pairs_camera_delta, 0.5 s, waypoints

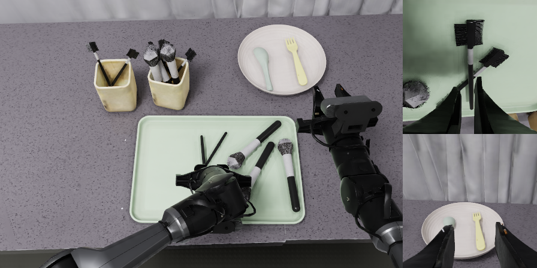R 244 -79 792, -10 -79 61, 99 -8 5, 36. L 15 84 868, -9 -8 99, -100 -3 -9, 16. Camera 857, -1 -47 -88

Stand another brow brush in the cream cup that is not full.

R: position x=+0 y=+0 z=+0 grip=+1 | L: position x=-7 y=+11 z=+34 rotation rx=-0.3 ry=-0.4 rz=+0.1
